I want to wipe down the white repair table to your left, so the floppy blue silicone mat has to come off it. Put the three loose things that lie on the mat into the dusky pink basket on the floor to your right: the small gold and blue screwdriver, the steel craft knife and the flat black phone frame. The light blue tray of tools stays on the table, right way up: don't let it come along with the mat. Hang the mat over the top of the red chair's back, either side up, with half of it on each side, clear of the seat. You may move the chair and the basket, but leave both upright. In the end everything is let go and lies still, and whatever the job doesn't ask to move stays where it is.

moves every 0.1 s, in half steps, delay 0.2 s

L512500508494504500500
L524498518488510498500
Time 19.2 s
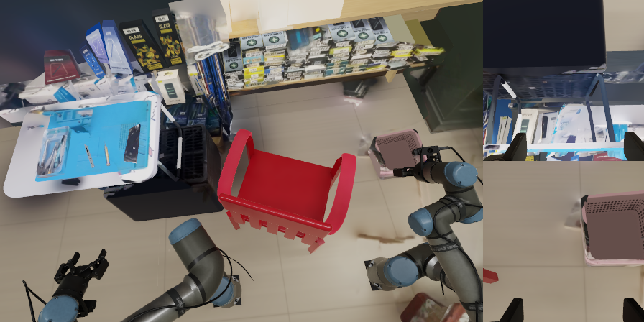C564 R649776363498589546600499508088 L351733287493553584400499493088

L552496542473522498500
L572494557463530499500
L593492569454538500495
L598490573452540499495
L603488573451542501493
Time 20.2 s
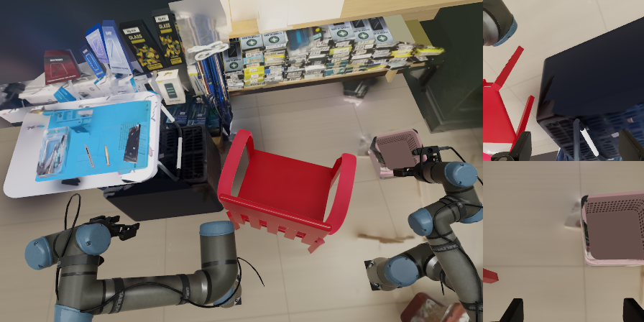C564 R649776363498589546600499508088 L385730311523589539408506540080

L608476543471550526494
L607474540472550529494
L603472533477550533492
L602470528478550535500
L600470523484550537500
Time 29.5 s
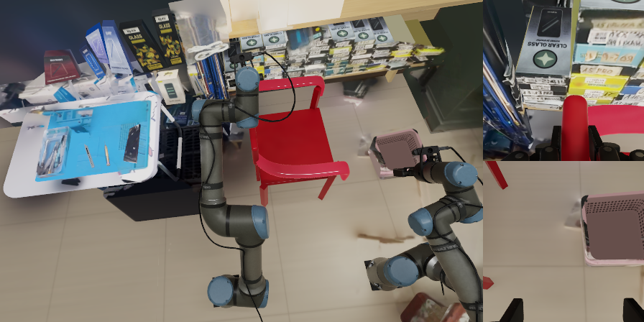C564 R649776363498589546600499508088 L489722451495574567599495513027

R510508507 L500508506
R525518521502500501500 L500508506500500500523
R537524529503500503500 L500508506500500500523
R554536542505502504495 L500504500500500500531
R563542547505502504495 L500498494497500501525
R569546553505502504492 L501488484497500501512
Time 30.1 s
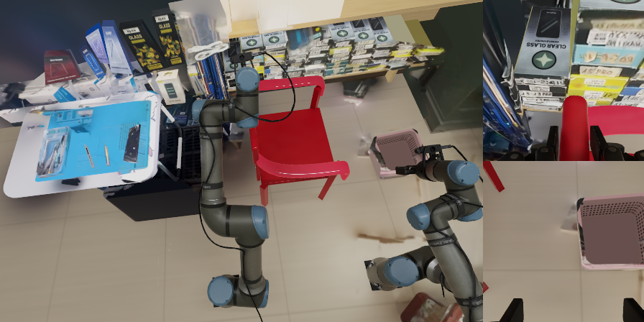C564 R654779367497588547600500507088 L490722452495573568599495513039

R572546552 L501478477
R571546554505502504495 L497460455
R571548554505502504500 L490436432
R571548554505502504495 L447446416496502499500
R571548554505502504500 L405470415494502500500
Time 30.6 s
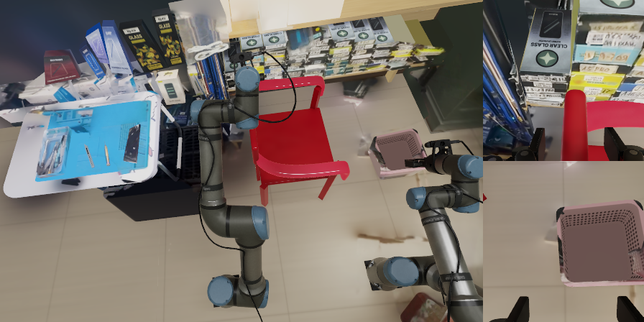C564 R669789379495586551600502506078 L489716446495574567599495513058

R571546554505502504495 L373496418491504501500
R571544554505502504500 L372500422491504501500
R571544554505500504495 L367506424491504501506
R573544555505500504500 L366508426491504501506
R573544555505502504494 L364512427491504501508
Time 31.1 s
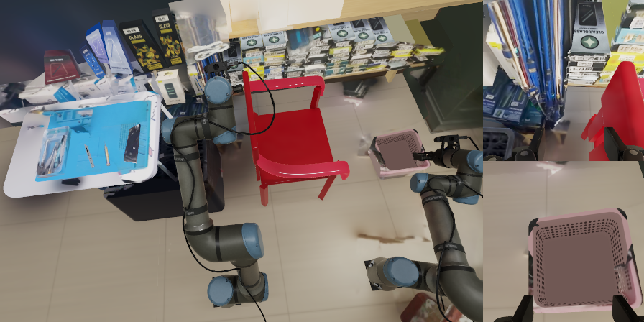C564 R686800391493584554600505505073 L466710427496577564599496511058

R571544554505502504500 L363512429489504501500
R571544554505502504495 L362514433489504501500
R571546554507502504500 L361516435489504501500
R567548553505502504495 L361520437489504501500
R563552552505502504500 L361522437489504501500
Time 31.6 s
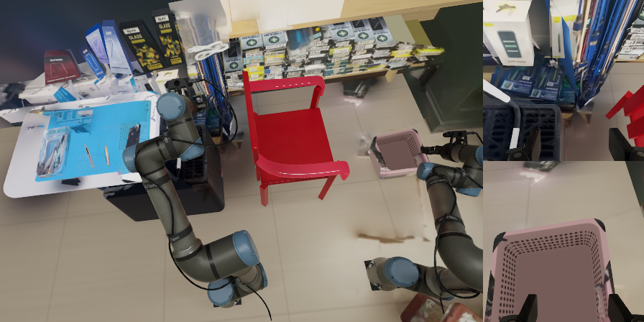C564 R700809402491581557600508504066 L438711412497580559600498508065

R551554550 L359524441489504501500
R542560547503500503500 L359526443489504501500
R527562540 L358526446489504501500
R523564534 L357526448489506501500
R511554526 L368526454492504499500
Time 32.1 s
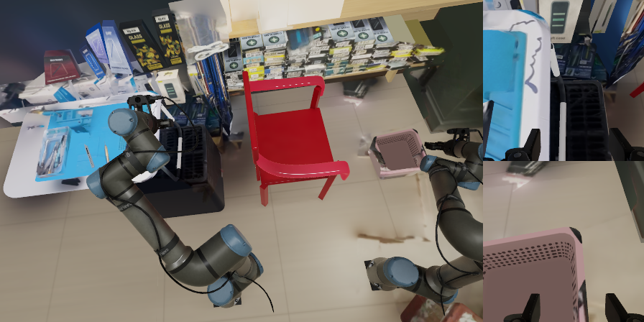C564 R713821414490579560599510503062 L406715398498585553600499505065

R506546521 L379524457494504500500
R501530515 L417518471
R499524510 L445512482
R499510504 L481508494
R499504502 L490506499
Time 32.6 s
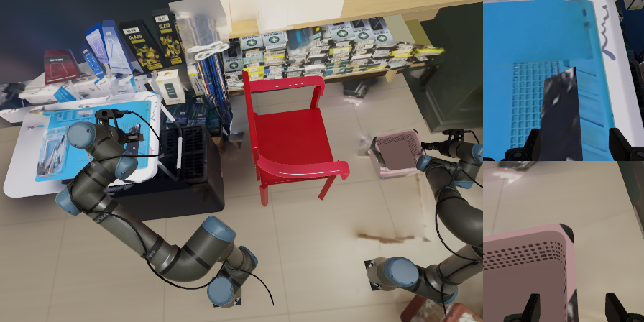C564 R716833420489579561599511503062 L377719387498587549600501502065

L499506502
L499506502
L499506502
L500504500
L500504500
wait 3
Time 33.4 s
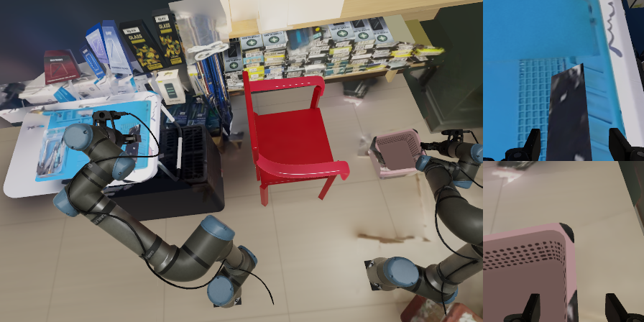C564 R716834420489579561599511503062 L376720386499588548600500502065

R499510504 L497506503
R498522508 L496510505
R495544515 L494524513
R494560519502500501500 L495532517
R496564513502500501485 L496532513
R498560508502500501485 L498526506
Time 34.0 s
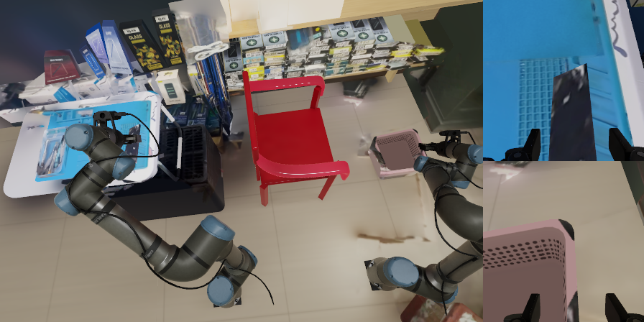C564 R716839422489579561599511503062 L375723388499588548600500502065

R499542502500500500481 L500520500
R499530502500500500494 L501520498
R500512500500500500479 L503512499
R499506502500500500483 L503510499
R499500502500500500460 L503508499
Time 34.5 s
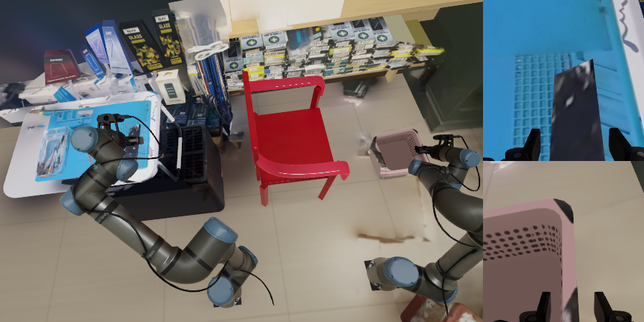C564 R715849423489578561599511503043 L374728389499588548600500502065

R499498502500500500470 L503506499
R500498500500500500475 L503506499
R500498500500500500488 L503506499
R500498500500500500488 L503506499
R500498500500500500488 L503506499
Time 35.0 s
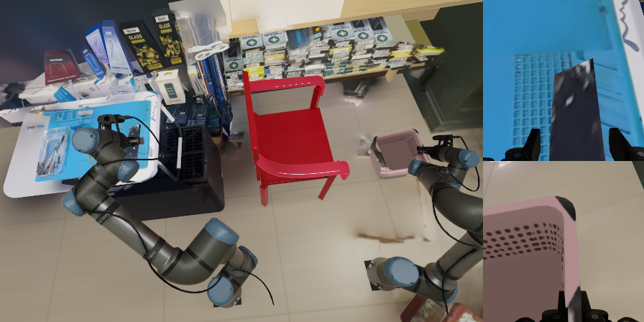C564 R715850423489578561599511503012 L374729389498587549600501502065

L503506499
L503506499
L503506499
L503506499
R499480502 L503498499499502497460
R499462502 L503490499499502497460
R492414499 L501490498499500497460
R485384495 L500496500498500499460
R466358489 L498496499500500500460
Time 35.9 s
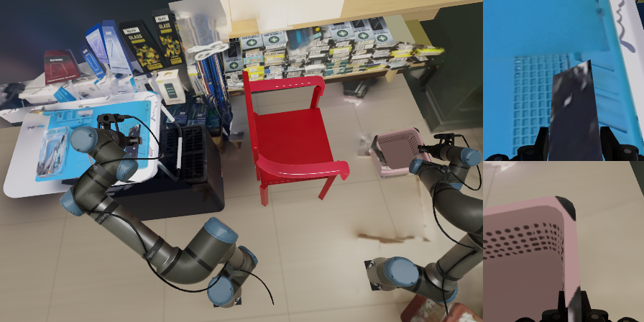C564 R715846423489579561599511503012 L374728389499587549600500501049

R452358485501498498490 L498494499500498500460
R441358481 L501488498500498500460
R439358481 L503486497
R435360479502498501490 L511472493
R435360479 L516464488
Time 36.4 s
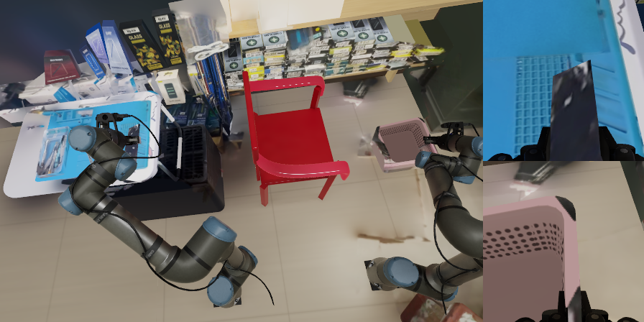C564 R706815420489579561599510504012 L374727389499588548600500502047

R435362479 L536452480
R435360479500498500490 L550450474
R435360479 L572454466
R435360479 L579460462
R435362479 L587468458
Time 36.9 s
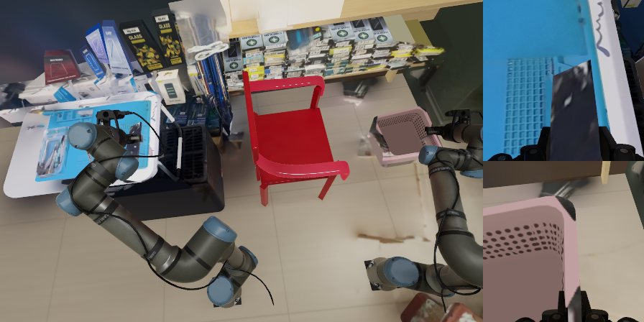C564 R691783415488578561599510506012 L381718385499588548600500502047

R435362479500498500490 L587470458
R433362479 L587472458
R431362478500496500490 L587472456
R426366475500496500490 L585472456
R421370473500494500490 L586472454
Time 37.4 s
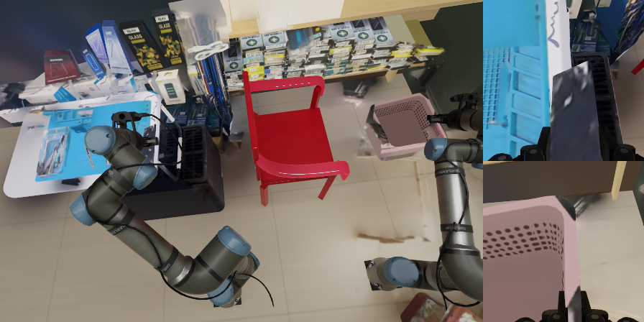C564 R676752410487578561599510507012 L400711376499588548600500502047

R411378470500492500490 L583472455498502499490
R403384467500490500490 L584472453
R395394460500486500490 L584468453
R389400459500486500490 L585466449
R382412454502482501490 L583468451
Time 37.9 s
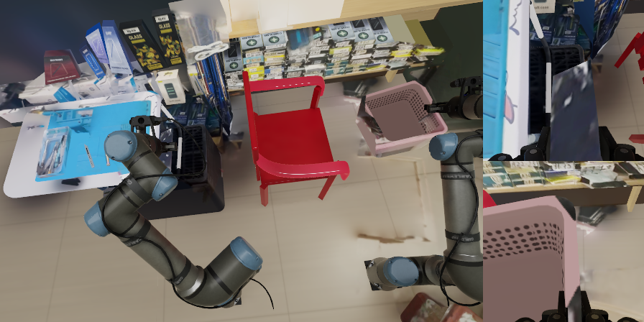C564 R656723403484579560599510513012 L419705366500588547600499501047

R378418455502482501490 L581468448
R373432451500480500490 L580468448
R369436450500478500490 L580468448
R363450448498476499490 L568474457
R362454446500476500490 L558476462
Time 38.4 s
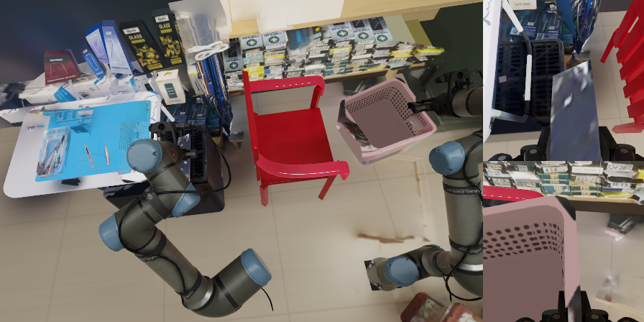C564 R629704392475578557596510527012 L438699355500588547600499501047

R361460441500476500490 L538484472
R362466439500476500490 L526488479
R364470434500474500490 L511494491
R362474433500474500490 L506496495
R364480427500474500490 L501496498
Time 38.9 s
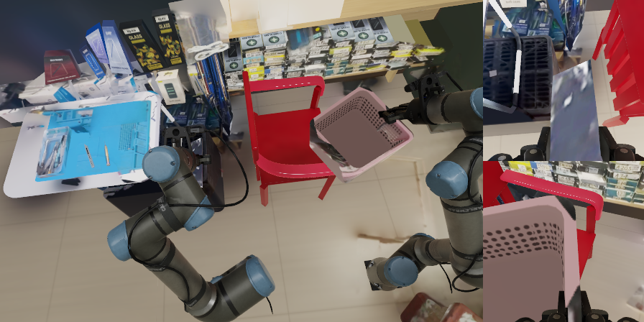C564 R598694379465578551588510545012 L448695349500588547600500501047

R364484425498474499490
R365492422498474499490
R366494420500474500490
R367502416500474500490
R370502415500474500490
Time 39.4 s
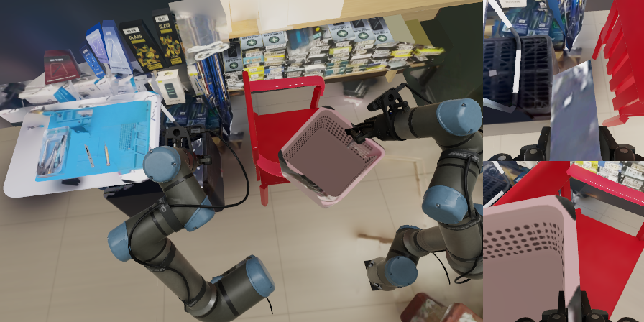C564 R567689361455578543577511563012 L448695348500588547600500501047

R370506415500474500490
R367506416500476500490
R360514431500476500490
R356520444500478500490
R352538476501480498490
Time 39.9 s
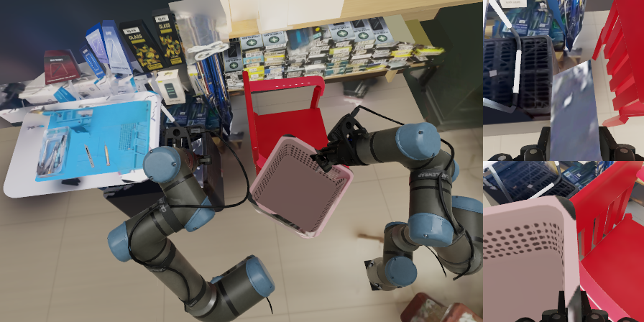C564 R538690342447578533563510577012 L448695348500588547600500501047

R354550498500484500490
R363562534500490500490
R374568554
R382576576
R384576581
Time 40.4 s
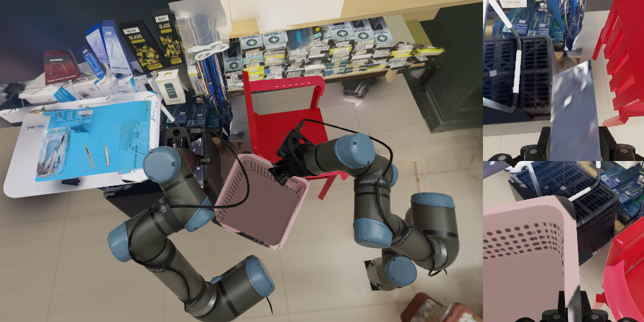C564 R506700340443578526552510585012 L448694348500588547600500501047

R389576584
R390574583
R390578581
R390580581
R402586572
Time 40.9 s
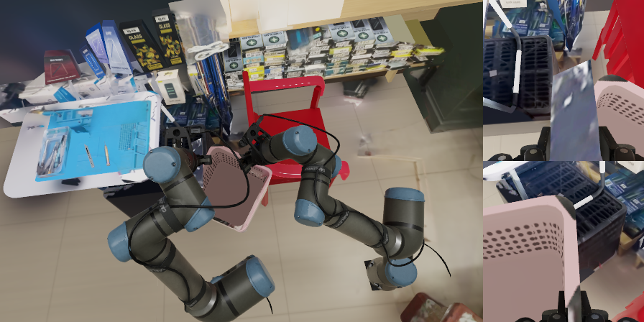C564 R480716358443578526552510585012 L448694348500588547600500501047

R415588563
R444574539
R465556525
R487528508
R494512506
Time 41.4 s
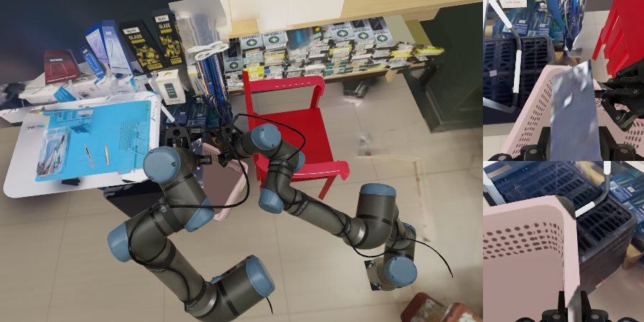C564 R462734371443578526552510585012 L448694348500588547600500501047

R497504503
R497504501
R499504502
R499506502
hold
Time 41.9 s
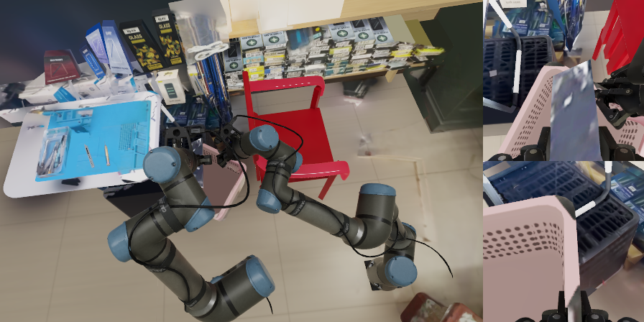C564 R460736372443578526552510585012 L448694348500588547600500501047

L502514501
L502528501
L500568500
L500596500498498499490
L501626498
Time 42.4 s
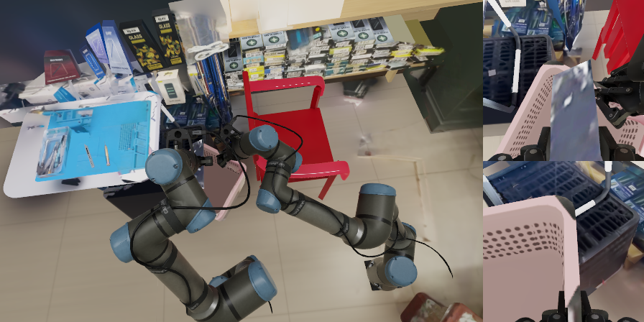C564 R460736372443578526552510585012 L448698348500588548600500501047

L501630498
L501636498
L500634500
L500634500
L501634498
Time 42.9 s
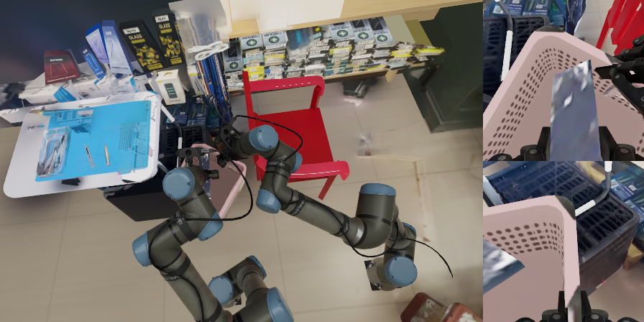C564 R460736372443578526552510585012 L448722348499588547600500502047

L501614498
L503594499
L500558500
L500538500
L499514502
